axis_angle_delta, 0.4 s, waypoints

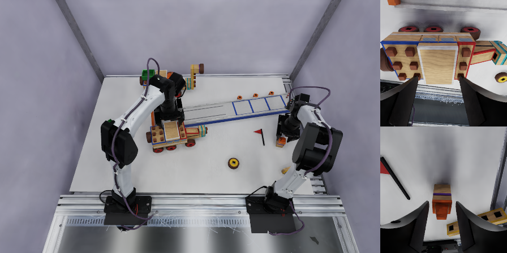R 301 -412 52, 16 -6 -98, -24 -97 1, 44. L 309 120 171, 14 4 -99, 20 -98 -1, 69. Camera -173 15 960, 51 2 -86, 1 -100 -2

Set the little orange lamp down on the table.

right position: 0.0 0.0 -0.3; rotation: 0.55 0.84 0.00 0.6; gripper: 4.1
left rotation: -0.34 -0.49 -0.80 0.1; gripper: 6.8
